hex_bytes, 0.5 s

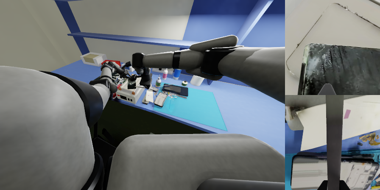R 37 379 455, 17 97 17, 25 -21 95, 8. L -109 400 617, 71 70 12, 16 1 -99, 0. Base. Camera 531, 0 71 70, 100 1 0

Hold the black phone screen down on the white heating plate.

51482387789284C8F0F8F8498087BD7E181781BFFF800800800
